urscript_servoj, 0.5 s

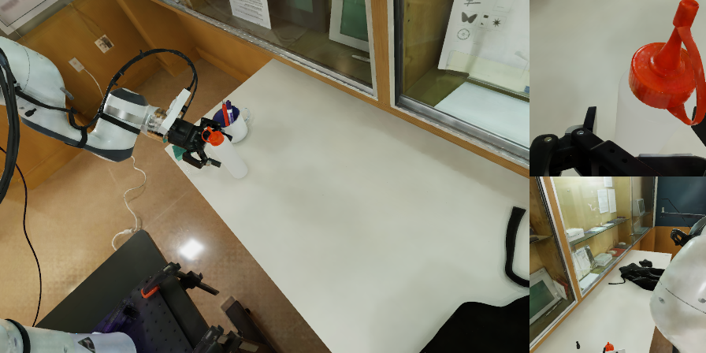R joints 45 46 -2 -105 -59 115 -33, 519 246 106, 40 -71 -57, -87 -49 0, 88. Camera 388 -391 714, 18 61 -78, 70 -63 -33
servoj([0.7927, 0.8026, -0.0319, -1.8344, -1.0228, 2.0019, -0.5774])
rq_move(0)

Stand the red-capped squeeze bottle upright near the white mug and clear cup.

servoj([0.7912, 0.7992, -0.0317, -1.8421, -1.0356, 2.0114, -0.5725])
